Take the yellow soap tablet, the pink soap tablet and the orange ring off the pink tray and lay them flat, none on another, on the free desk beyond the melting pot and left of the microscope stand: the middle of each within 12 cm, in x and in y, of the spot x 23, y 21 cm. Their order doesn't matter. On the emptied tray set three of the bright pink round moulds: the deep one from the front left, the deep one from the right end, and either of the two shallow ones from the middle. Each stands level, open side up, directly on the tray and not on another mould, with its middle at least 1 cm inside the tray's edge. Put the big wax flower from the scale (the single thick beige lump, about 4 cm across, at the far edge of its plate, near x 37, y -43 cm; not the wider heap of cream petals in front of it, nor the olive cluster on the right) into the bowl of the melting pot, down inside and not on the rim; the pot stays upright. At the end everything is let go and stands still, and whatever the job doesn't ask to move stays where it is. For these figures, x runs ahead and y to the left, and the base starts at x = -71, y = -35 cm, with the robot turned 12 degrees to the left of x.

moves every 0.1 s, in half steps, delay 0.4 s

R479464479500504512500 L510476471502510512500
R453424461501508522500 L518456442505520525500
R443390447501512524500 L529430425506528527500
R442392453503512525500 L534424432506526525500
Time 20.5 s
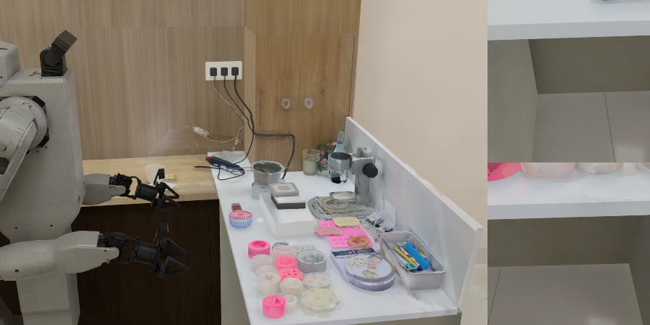C520 R456718632594532514514503401089e297711614 L437721751593535512512503401089e281711726 E500540

R444400456502510527500e522466348 L531432436507526519500
R469434475502506512500e519462327 L526450459505516507500
R481464489499498510500e516458320 L509476491505504507500e543450708
R460444468495502520500e543444254 L505476477505508523500e615400846
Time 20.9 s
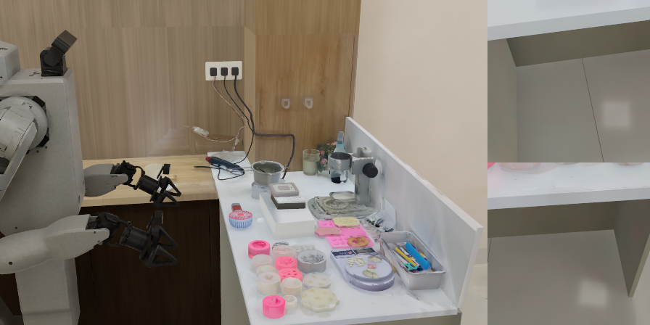C520 R446703622586550508506505400089e297711612 L440712739584554500497506400089e288714733 E500540

R439416457498506530500e574424222 L511460449509522536500e699360906
R423384443497508538500e566390231 L520436428514530546500e766312907
R405366426499504536500e536350247 L522424414518538557500e818260892
R437418463494504531500e543394324 L499468464520522547500e751242881
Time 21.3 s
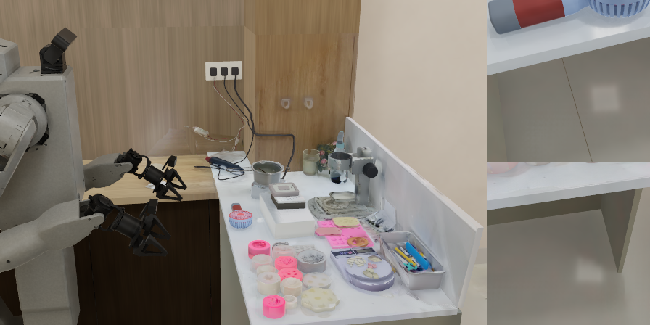C520 R444696617584554504501507400089e300707599 L443705732583555494489506401089e299713746 E500540

R425416461494498529500e514376344 L497476463526526558500e759254823
R442446482496496526500e502392399 L488506488528520557500e723250792
R464460485493502521500e491406450 L482524510531514555500e692244759
R458446480498498514500 L490514503534518561500e703262708
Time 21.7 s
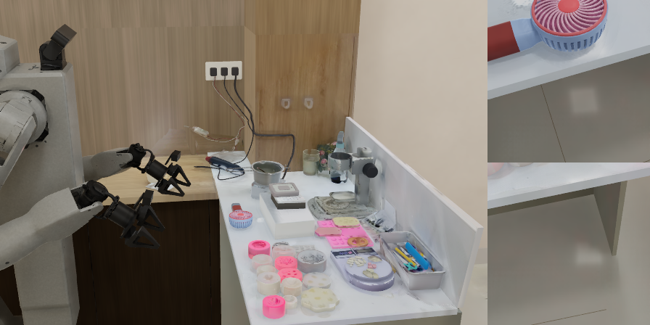C520 R438683609580560500494509401089e303698578 L449693720583554484479502402089e311705767 E500540

R471452490505500511500 L489530521533514555500e672272680
R482470485497504510500 L490542531531510549500e644282654
R492486517500502512500 L490550541528506542500e616296634
R475452480503504510500 L501532520528512546500e630320593
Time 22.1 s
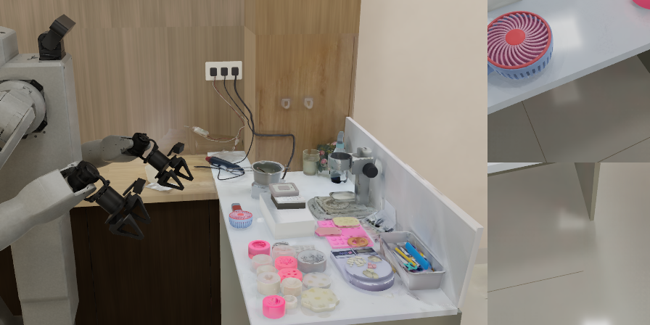C520 R431676607571571502495508400089e303682564 L450686711576561477470501405089e327690785 E500540

R475450478503504508500 L505532525525508538500e609336574
R483466492494506511500 L509528525520504529500e589350559
R466456495504498513500 L517504494518514533500e607372527
R477450481503504510500 L518502499514510526500e586384518
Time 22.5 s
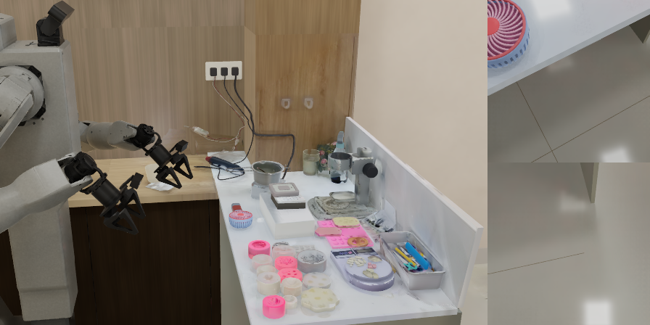C520 R427670601566575498490506401089e298669564 L449685708564573476463503407089e341668798 E500540

R484464482495504507500 L520498499510508516500e567392514
R491488519500502512500 L520496503507504507500e547400513
R474450482503502510500 L521468477504510515500
R477448479503504508500 L521458483504508513500
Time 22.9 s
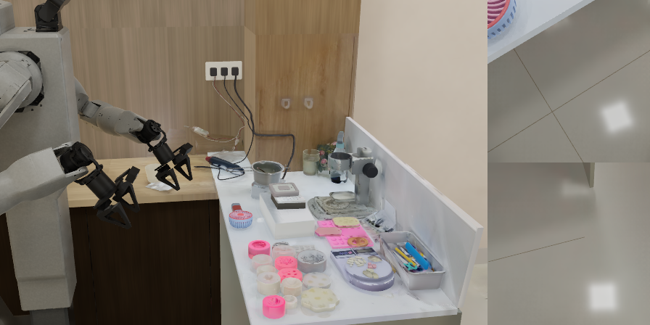C520 R424664596563578495488503401089e295658564 L448686707553582478458503409089e351652802 E500540

R481466489497504508500 L517460480e537422493
R491488517500502512500 L507478491e523414507
R475452480503504510500 L511464477502510512500
R477448477501504508500 L521458483503508510500
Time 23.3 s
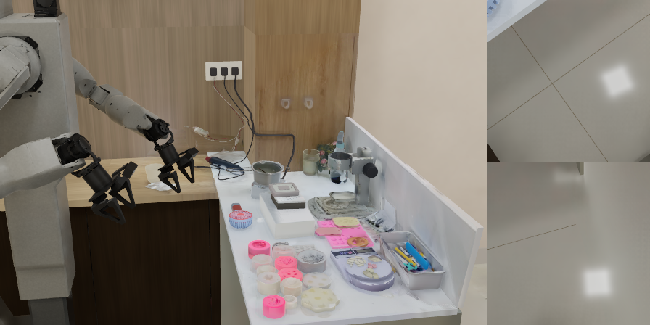C520 R420659595558582494486503401089e292645563 L451684704544587479452503412089e361636803 E500540

R481464489497502508500 L521458479e540418490
R491488519503502510500 L506476489e526414500
R475452480503504510500 L508464473501502504500
R477448477501504508500 L521456481
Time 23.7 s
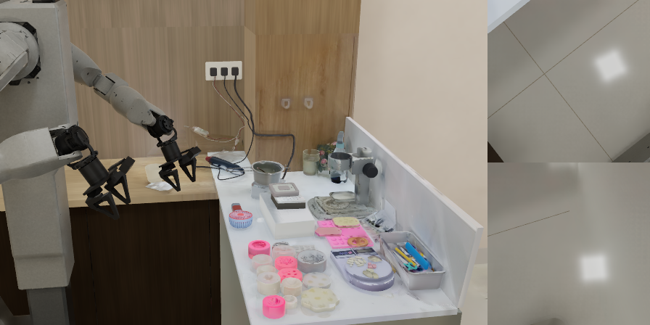C520 R418655591554584492483501401089e290635563 L452683703538590479449501414089e366626801 E500540

R483464490494504511500 L516464476e531426484
R467452493504500513500 L512456457498504502500e546422476
R476450484505504511500 L514462476
R482464481495504509500e492424501 L521460481
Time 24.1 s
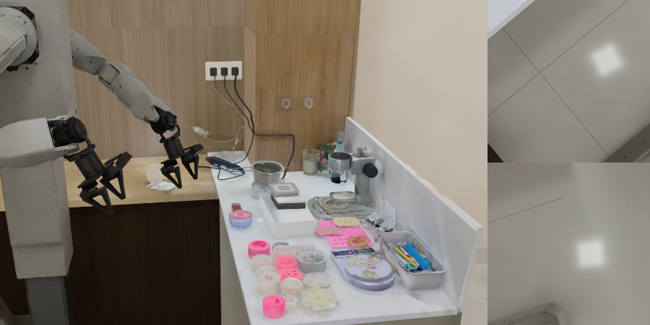C520 R415650588549587491481501402089e287622563 L453679699537591479448501415089e372614799 E500540

R494486515498502512500 L509476491e518428488
R501486508499504508500 L504480488e524426485
R502482502499504504500 L507472481
R499484504 L520454471
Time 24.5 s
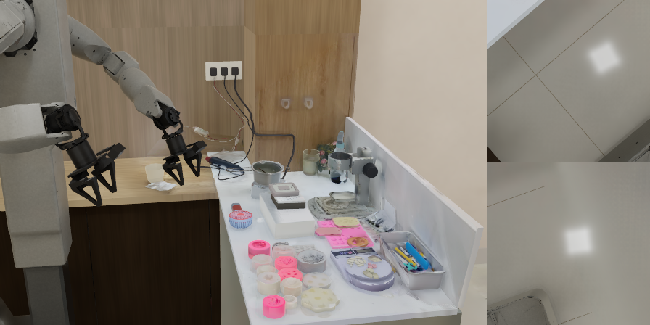C520 R411646588543590492481501402089e285609561 L456674693537590477446500416089e378603795 E500540

R497492506 L518462470
R497496506 L505482479e524480489
R497498506 L502488484e523478493
R499498504 L506486487
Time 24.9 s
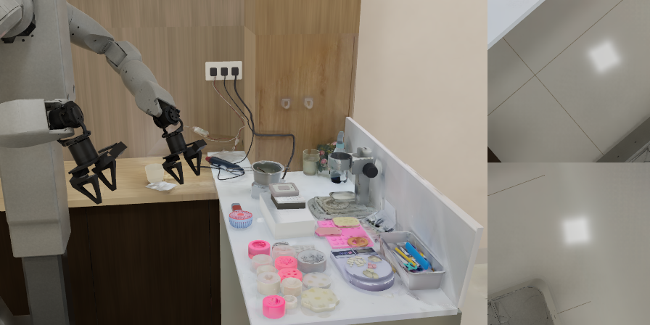C520 R411644588541591491479500402089e285604563 L456672691536591478447500415089e382596793 E500540

L514478486
R500496500 L510480483
R500496502 L504488484
R500496502 L501492490e511486493
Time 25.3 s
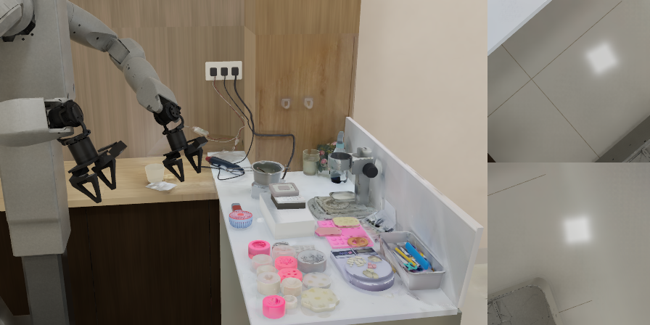C520 R411644588541591491479500402089e285604564 L456670689535591478446500416089e385594792 E500540

R500496500 L501494496e510486497
R500496498 L506492499
R500496500 L504494499
R500494500 L502496498
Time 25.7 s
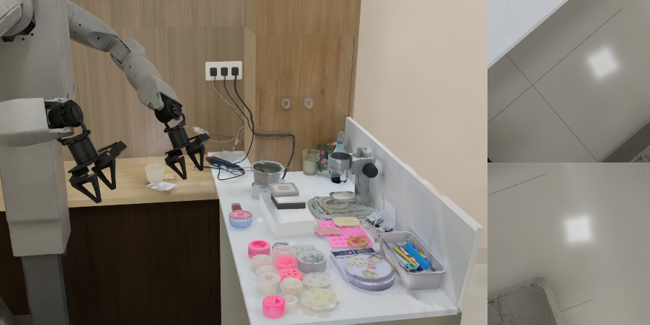C520 R411645588541591492479500402089e285604564 L457668686536591477446500416089e387593791 E500540

R500494500
R500496500 L500498498
L501496496
R500496500 L500496498
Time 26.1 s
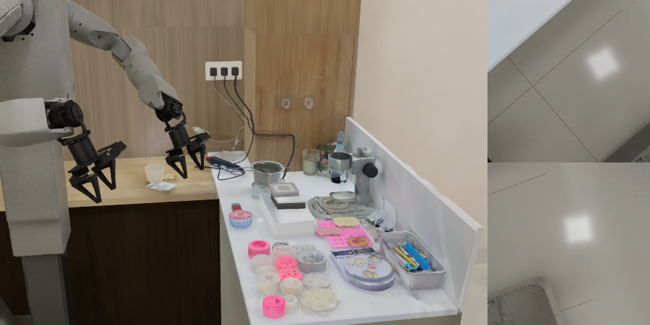C520 R411645588541591492479500402089e285604564 L458668686536590477446500416089e388592791 E500540

R500496500
R500496500
R500496500
R500496500
R500496500
R500496500 L502496502
R500496500
R500496500
R500496500 L500496500
R500496500 L498496500
R500496500 L500496500
R500496500 L500496500
R500496500 L500496498
R500496500 L498496500
R500496500 L500496500
R500496500 L500496500
B505500500
L500496500 B510500500
L500496500 B515499500
L500496500 B518499500
B520499500
B520498500
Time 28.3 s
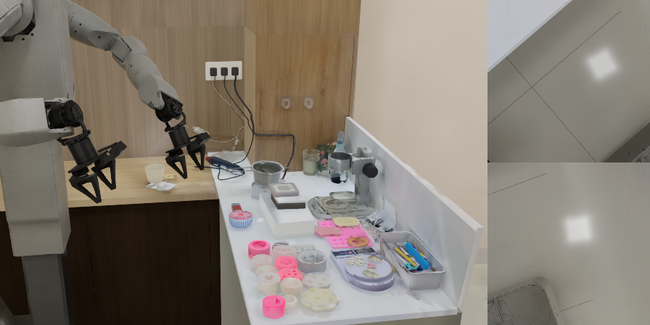C520 R411645588541591492479500402089e286604564 L458668686536590477446500416089e389592791 E500540

L500496500 B520498500
B520498501
B520498501
B520498500
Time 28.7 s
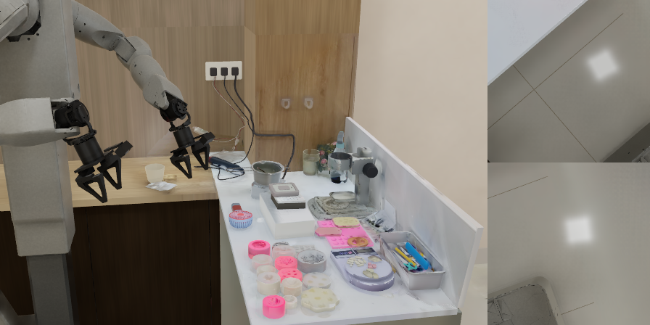C520 R416645589541591492479500402089e290604564 L463668687536590477446500416089e393592791 E500540

L500496500 B520498500
B520498500
B520498500
R500496500 B520498501
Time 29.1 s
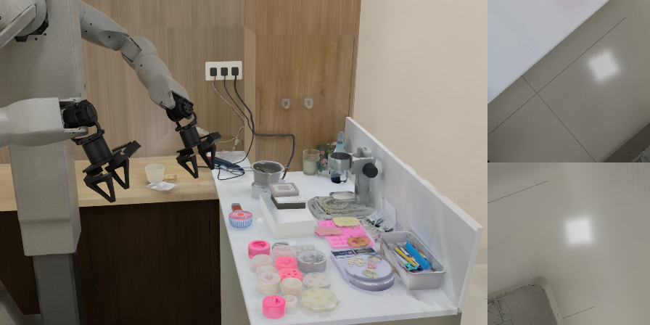C520 R422645589541591492479500402089e296604565 L468668687536590477446500416089e398592792 E500540

L500496500 B520498501
B520498501
L500496500 B520498500
B520498500
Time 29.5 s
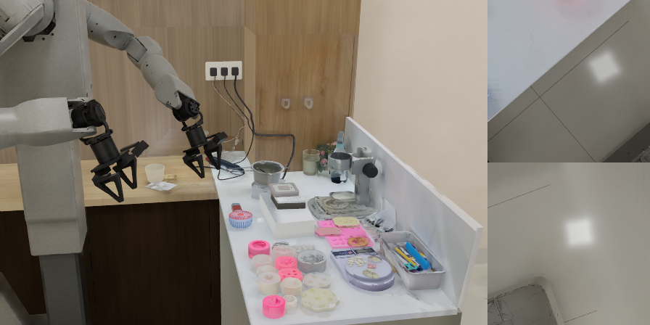C520 R426645590541591492479500402089e301604565 L473668688536590477446500416089e403592792 E500540

R500496500 L500496500 B520498501
L502496500 B520498501
B520498500
R500496500 L500496500 B520498500
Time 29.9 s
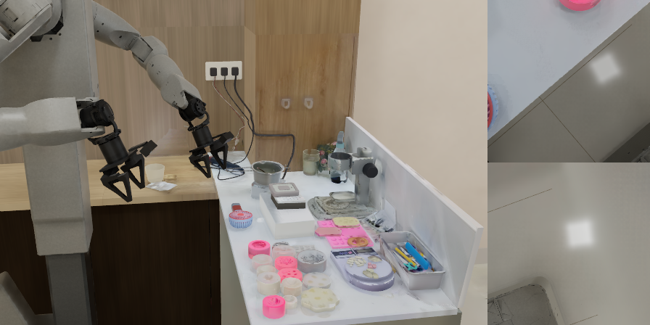C520 R431645590541591492479500402089e305604566 L478668688536590477446500416089e407592793 E500540

B520498501
L500496500 B520498501
B520498500
L500496500 B519498500
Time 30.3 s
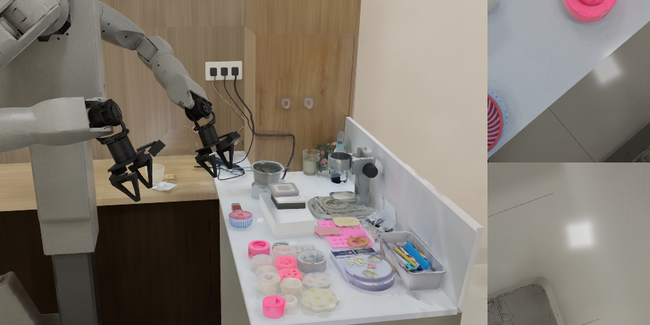C520 R436645591541591492480500402089e310604566 L482668689536590477446500416089e412592793 E500540

L500496500 B519498501
R500496500 B519498501
L500496500 B520498500
L500496500 B520498500
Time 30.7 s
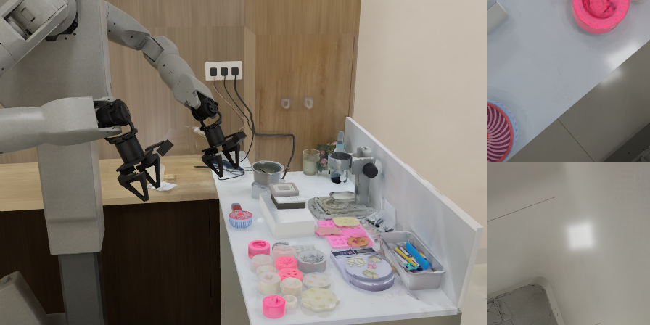C520 R442645591541591492480500402089e316604566 L488668689536590477447500416089e417592794 E500540

L500496500 B520498501
B520498501
B520498501
R500496500 L500496500 B520498501
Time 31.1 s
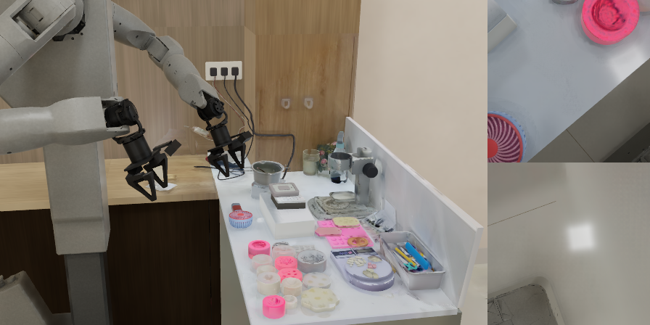C520 R446645592541591492480500402089e321604567 L493668690536590477447500415089e422592794 E500540

L500496498 B520498500
B520498500
B520498500
L500496500 B520498500
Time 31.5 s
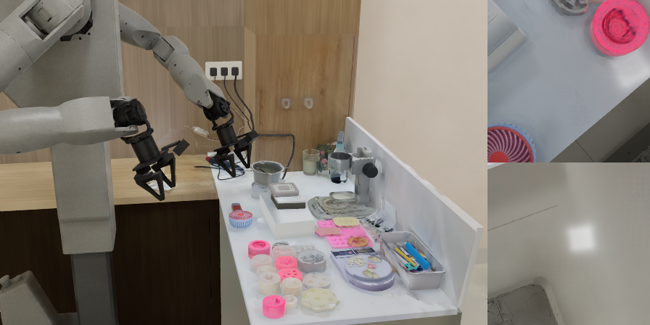C520 R451645592541591492480500402089e326604567 L498668690536590477447500415089e427592795 E500540

L500496500 B520498501
L500496500 B520498501
B520499501
L500496500 B520499501
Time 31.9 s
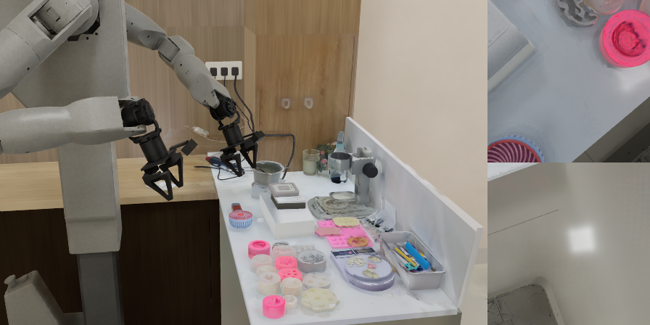C520 R456645593541591492480500402089e330604567 L502668691536590477447500415089e431592795 E500540

B520498500
L500496500 B520498500
L500496500 B520498501
L500496500 B520498501
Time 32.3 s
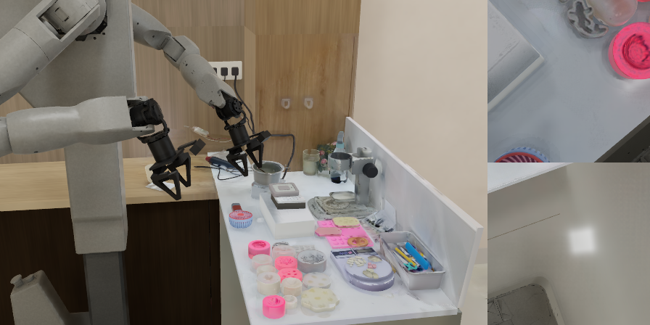C520 R461645593541591492480500402089e335604568 L507668691536590477447500415089e436592796 E500540

B520498500
B520498500
L500496500 B520498501
L500496500 B520498501
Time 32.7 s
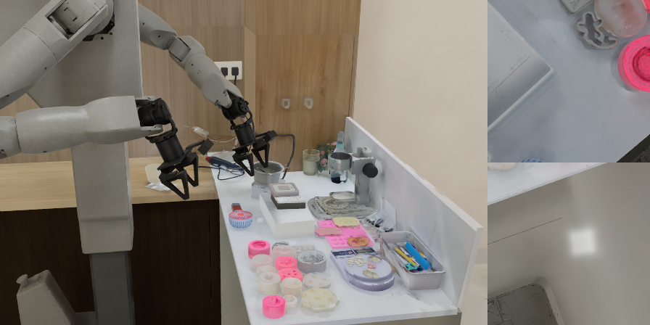C520 R466645594541591492480500402089e340604568 L512668692536590477447500415089e441592796 E500540

B520498501
L500496500 B520498500
L500496500 B520498500
L500496500 B520498501
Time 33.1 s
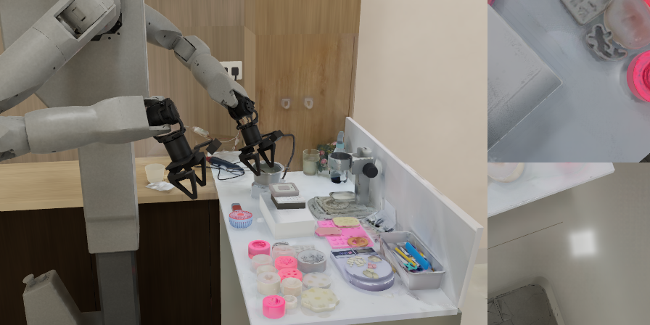C520 R472645594541591492480500402089e346604569 L517668693536590477447500415089e446592797 E500540

R500496500 B520498501
B520498500
B520498500
B520498501
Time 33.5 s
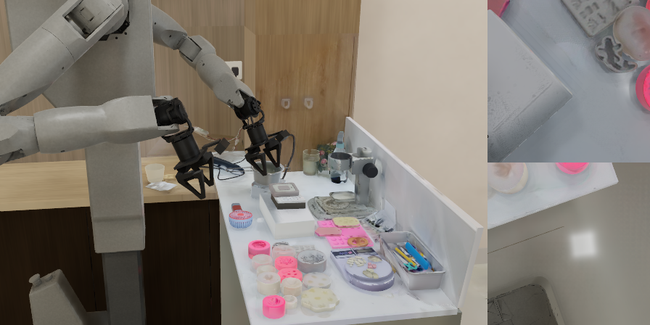C520 R476645595541591492480500402089e350604569 L522668693536590477447500415089e451592797 E500540

L500496500 B520498501
L500496500 B520498501
B520498500
L502496500 B520498500
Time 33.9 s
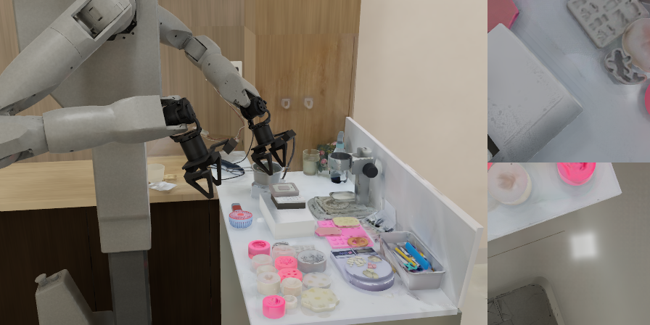C520 R481645595541591492480500402089e355604570 L527668694536590477447500415089e455592798 E500540

L500496500 B520498501
B520498501
R500496500 B520498500
L502496500 B520498500
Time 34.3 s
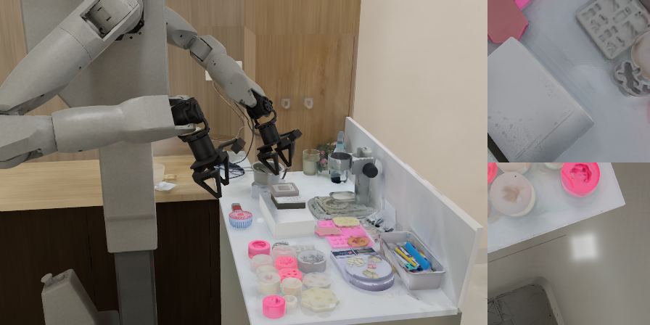C520 R487645596541591492480500402089e361604570 L532668694536590478447500415089e461592798 E500540

B520498501
B520498501
B519498501
R500496500 B519498501
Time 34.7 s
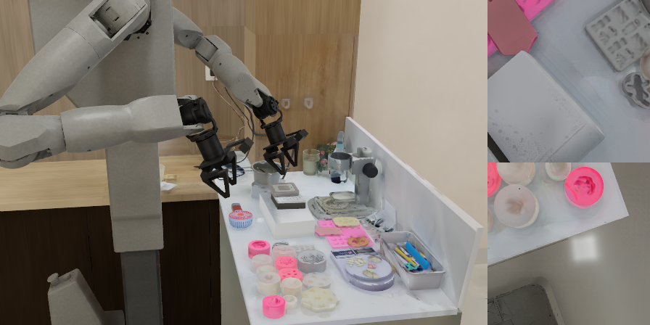C520 R491645596541591492480500402089e365604570 L537668695536590478447500415089e465592799 E500540

R500496500 B519498500
B520498500
R500496500 B520498500
B520498501
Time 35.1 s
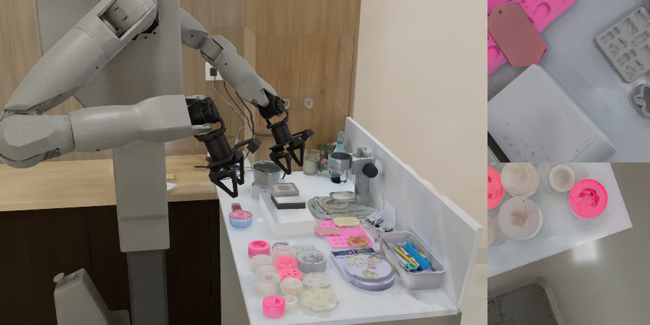C520 R496645597541591492481500402089e370604571 L541668695536590478447500415089e470592799 E500540

R500496500 B520498501
R500496500 B520498500
R500496500 B520498500
R500496500 L500496500 B520498501
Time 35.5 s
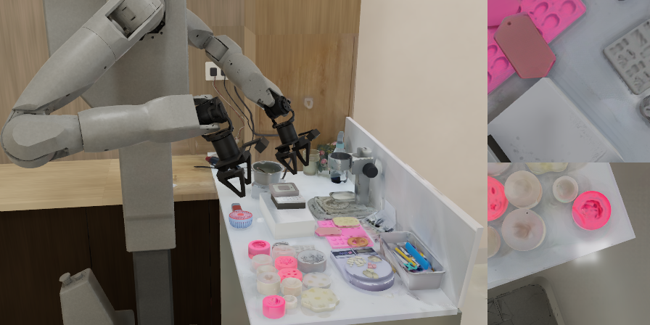C520 R501645598541591492481500402089e375604571 L546668696536590478447500415089e475592800 E500540

B520498501
B520498501
B520498500
R500496500 L500496500 B520498500
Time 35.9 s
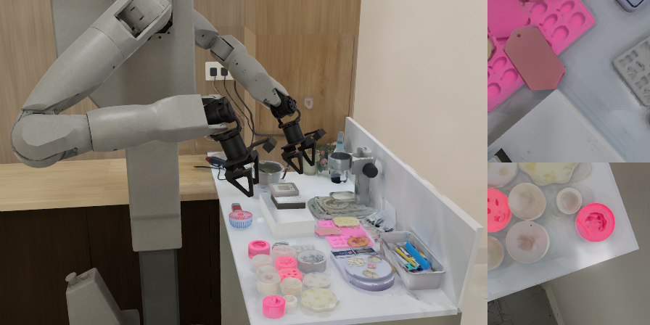C520 R506645598541591492481500402089e380604572 L551668696536590478447500415089e479592800 E500540

R500496500 B520498500
B520498501
L500496500 B520498501
R500496500 B520498501
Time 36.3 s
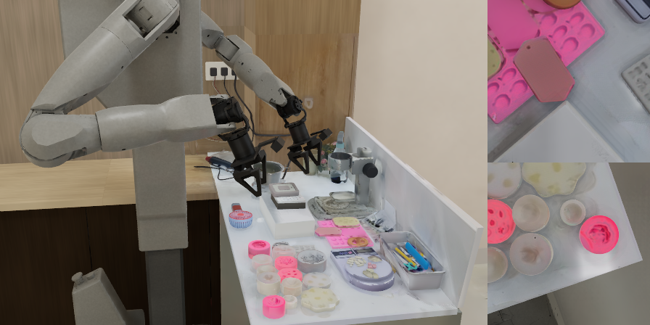C520 R511645599541591492481500402089e386604572 L557668697536590478448500415089e485592801 E500540

B520498500
R500496500 B520498500
R500496500 B520498500
R500496500 B520498501
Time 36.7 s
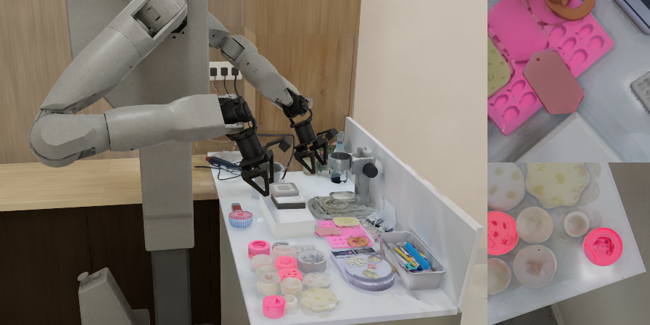C520 R516645599541591492481500402089e390604573 L561668698536590478448500415089e489592801 E500540

R500496500 B520498501
R500496500 B520498501
R500496500 B520498501
R500496500 B520498500
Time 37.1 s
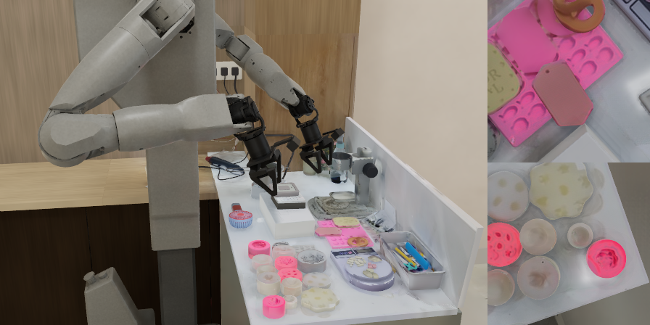C520 R521645600541591492481500402089e396604573 L567668698536590478448500415089e495592802 E500540

B520498500
B520499501
B515499500
R500496500 B510499500
